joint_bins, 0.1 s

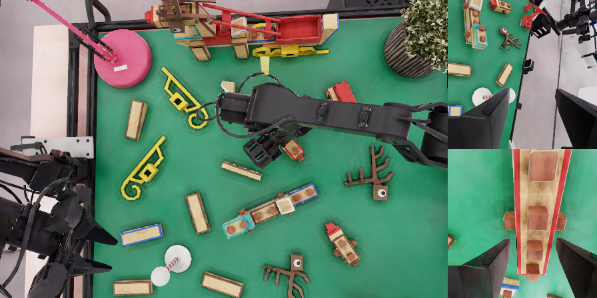R joints -13 135 108 -75 -9 36, 67 -61 33, -20 -15 -97, 64 -76 -2, 45. L joints -27 46 57 -47 3 -56, -131 241 296, -42 -70 -58, -71 -15 69, 44. Camera 13 -20 822, 5 13 -99, 0 -99 -13

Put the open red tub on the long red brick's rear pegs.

124 126 134 120 130 127 153 128 128 128 128 128 128 144
